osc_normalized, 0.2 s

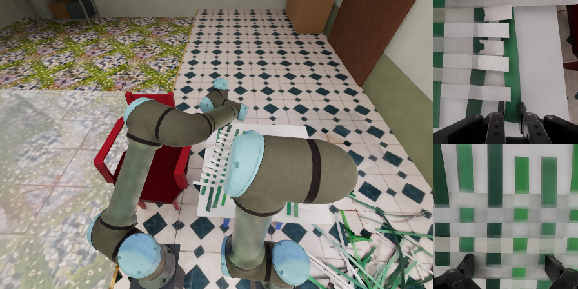R 399 -132 4, 0 0 -100, 20 98 0, 87. L 739 1 18, 0 0 -100, 19 98 0, 19. Camera -127 -23 908, 64 4 -77, 4 -100 -1

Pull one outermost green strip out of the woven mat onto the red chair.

[0.000, 0.000, 0.000, 0.000, 0.000, 0.000, -0.99, 0.006, 0.025, 0.000, 0.000, 0.000, 0.000, 0.99]
